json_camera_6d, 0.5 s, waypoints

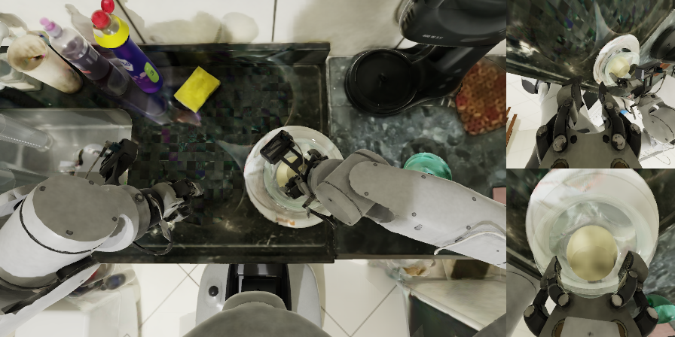R 109 15 637, -20 -5 98, 71 -69 11, 110. L -117 49 488, 32 -6 95, 73 -63 -28, 26. Camera 857, -3 -17 -99
{"right": {"position": [0.109, 0.015, 0.637], "rotation": [-0.674, -0.718, -0.174, 0.712, -0.694, 0.105], "gripper": 0.110}, "left": {"position": [-0.117, 0.049, 0.488], "rotation": [-0.611, -0.777, 0.150, 0.726, -0.626, -0.285], "gripper": 0.026}}

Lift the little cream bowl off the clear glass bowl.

{"right": {"position": [0.110, 0.018, 0.652], "rotation": [-0.675, -0.717, -0.172, 0.713, -0.695, 0.095], "gripper": 0.070}, "left": {"position": [-0.117, 0.048, 0.488], "rotation": [-0.611, -0.777, 0.149, 0.727, -0.626, -0.284], "gripper": 0.029}}
